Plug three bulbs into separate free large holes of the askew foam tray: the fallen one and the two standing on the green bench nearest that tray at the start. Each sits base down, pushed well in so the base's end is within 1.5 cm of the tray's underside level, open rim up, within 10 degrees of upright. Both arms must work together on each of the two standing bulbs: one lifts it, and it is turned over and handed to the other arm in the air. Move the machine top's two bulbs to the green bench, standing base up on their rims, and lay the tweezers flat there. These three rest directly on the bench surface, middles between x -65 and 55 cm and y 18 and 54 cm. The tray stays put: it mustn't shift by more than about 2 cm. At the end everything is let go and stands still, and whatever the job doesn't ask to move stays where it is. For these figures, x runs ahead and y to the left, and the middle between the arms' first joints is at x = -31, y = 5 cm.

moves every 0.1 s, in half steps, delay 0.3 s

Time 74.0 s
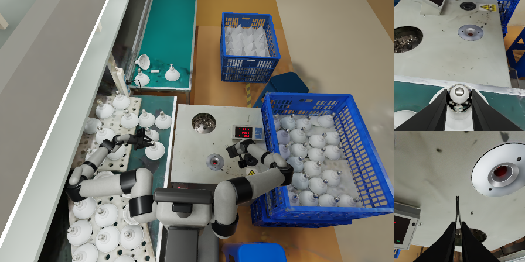C559 R558809395484594531409499457007e586705324 L442783396587549506507500400025e386720312

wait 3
R488500505502498500494e498500504
R453502514506498504494e491506514
R401504527510498509494e479512529
R342502538513496515494e466520546
R302498538515496519494e453524556
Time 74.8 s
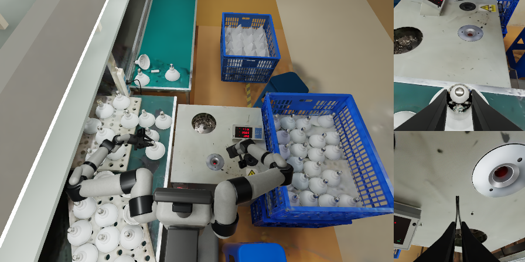C559 R558810395485594531409499458007e585705325 L443783396587549506507500400025e386720312

R279492527515498521494e441524561
R266488506511500519494e429524564
R259482484507504518494e417522564
R264478460503508514494e407518561
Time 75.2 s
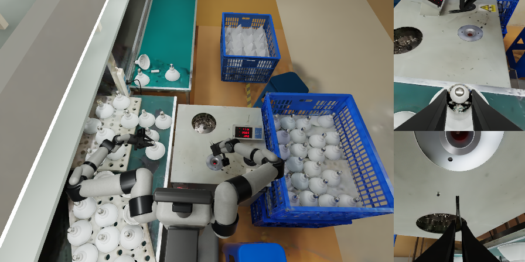C559 R528811402477589539409495458007e578709333 L443783396587549506507500400025e386720312

R280480433496508508494e399514555
R307484410492508502494e396510547
R338486394490510497494e396506537
R368490384488508491494e399502527
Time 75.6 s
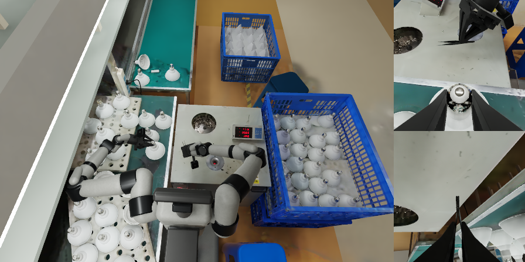C559 R484808397471585544408487464007e562713344 L443783396587549506507500400025e386720312

R398492383487506487494e405500519
R420492384489504485494e415498512
R432490389489500487494e424498506 L502496502
R454492414492498490494e442498503 L502496502
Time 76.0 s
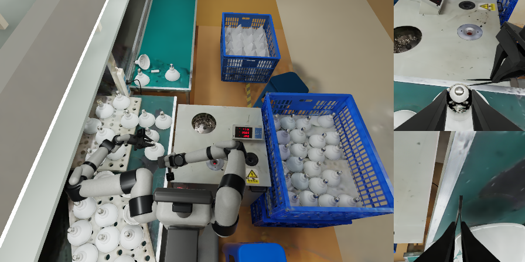C559 R458807377481590540404491475007e543714351 L442784395587550506506500400025e386720312

R480498459496500494494e468498500
R498500490e488498501
hold
R498498504
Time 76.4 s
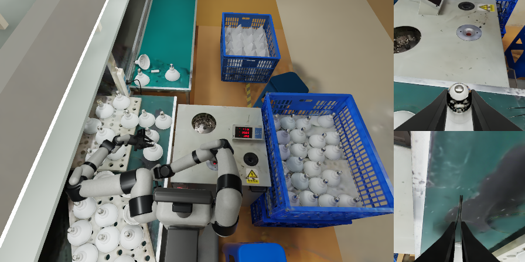C559 R446806357489594532403498475007e530714352 L443784395587549505507499400025e386720312

R498500504
R498500504
hold
hold
hold
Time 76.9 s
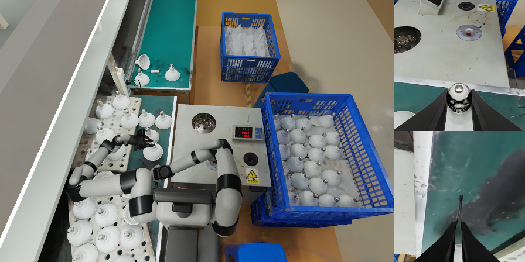C559 R447806357490594532403498476007e529714352 L443784395587549505507500400025e386721312

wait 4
R500530500 L500528500500498492490
R500560500 L502556500499498486490
R498576496 L500578498499498484490
R492548490 L502562492497500488490
R488524493 L504534496498500494490
R490514495 L498516502
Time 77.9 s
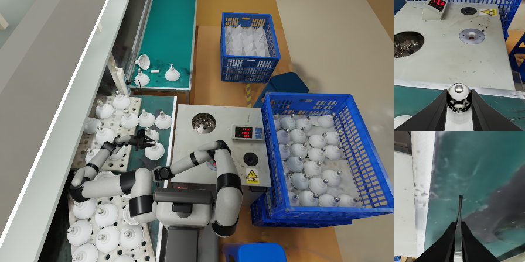C559 R448814358493594533403501477007e528717352 L443788396590544507507502400025e387726313

R494510500 L494508504
R496506496 L496506500
R494500496500500502520 L496504500500502500527
R494498498500500502520 L496504500500502500527
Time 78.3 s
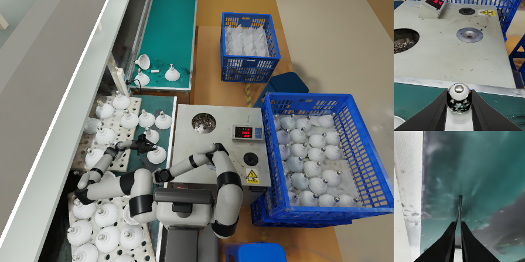C559 R447820358492594533403500477007e526722351 L444795395592540506507499400025e389735312

R496498496500500502516 L496504500500500502519
R496500496 L496506498
L496504498
L498504500
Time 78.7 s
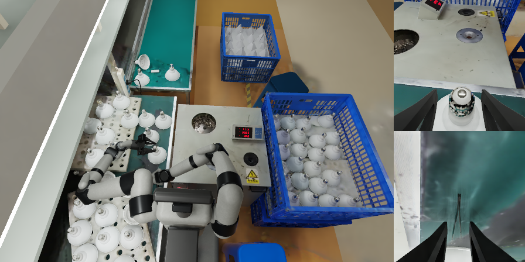C559 R447820358492594533403500477024e526722351 L444795395592539506507500400048e390736313

hold
R504452500 L468464498
R510404499 L440426495
R508422508 L448440499
R515476515 L484476499
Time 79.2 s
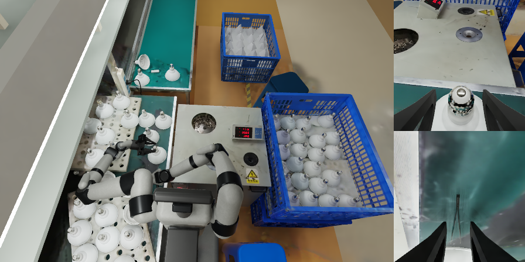C559 R447819357491594533403499477025e526721351 L443795395592539506507499400049e389734313

R518508505 L508500494
R508504504 L507508490
R506502504 L508504494
R506502504 L506500498
